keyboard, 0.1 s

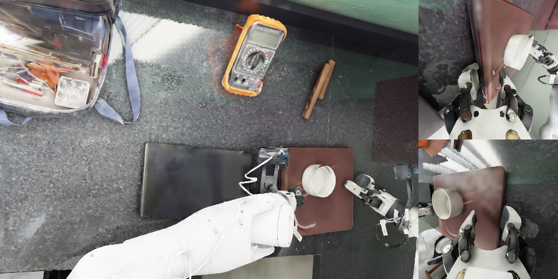R 799 809 -110, -40 76 51, 89 44 4, 55. L 585 811 -121, 70 70 14, 71 -70 -4, 42. Camera 840, 42 91 0, 91 -42 0

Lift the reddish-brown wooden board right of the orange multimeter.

R> x3 L> x3
